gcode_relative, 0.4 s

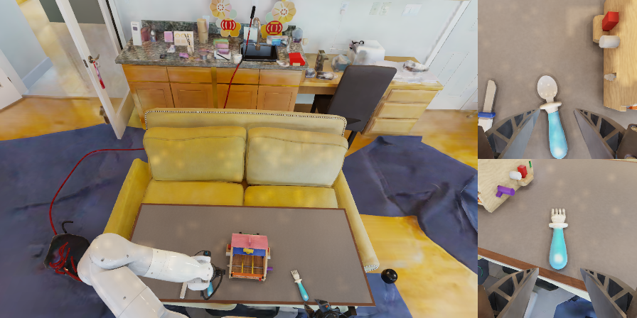R 208 -281 253, 67 24 -71, 34 -94 0, 47. L 303 166 279, 30 -3 -95, 4 -100 5, 40. Camera -59 54 1451, 67 1 -74, 5 -100 3

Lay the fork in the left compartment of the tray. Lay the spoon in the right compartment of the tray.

T1 G91 G1 X-0.6 Y0.0 Z-0.2 A0.0 B0.0 C0.0 S47.6
T2 G91 G1 X-10.0 Y3.2 Z-10.1 A1.9 B1.7 C6.6 S40.6
